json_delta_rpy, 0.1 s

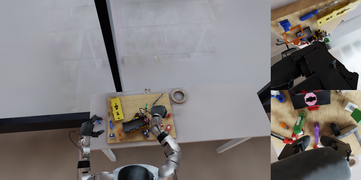R 383 -158 72, 2 -25 -97, 99 14 -1, 22, tips -11 62 126, -11 91 124, -47 34 57. L 309 188 155, 27 -88 -38, 90 9 42, 54, tips 30 45 121, 32 108 127, 51 33 44. Camera -41 -21 1173, 49 0 -87, -3 -100 -2

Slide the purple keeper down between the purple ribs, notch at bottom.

{"right": {"position": {"x": 0.0, "y": -1.0, "z": -3.2}, "grip": 0.30}, "left": {"grip": 0.63}}
